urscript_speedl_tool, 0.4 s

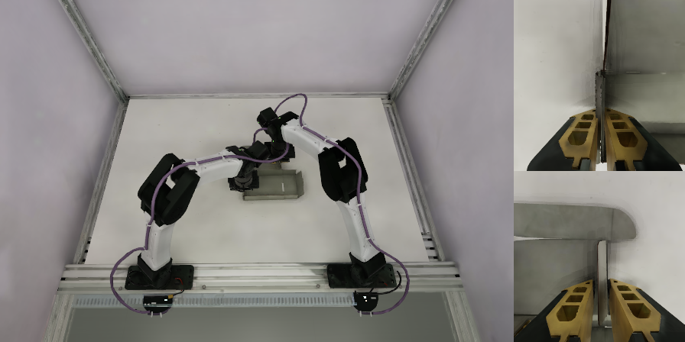R 77 914 561, 3 99 13, 100 -4 5, 16. L -48 929 463, -2 98 20, 100 2 3, 7. Camera 955, 0 87 49, 100 0 0

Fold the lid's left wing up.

speedl(in_tool([0.000, 0.002, -0.001, 0.00, 0.00, 0.00]), a=5) # right
rq_move(214) # right
speedl(in_tool([0.000, 0.000, 0.000, 0.00, 0.00, 0.00]), a=5) # left
rq_move(239) # left
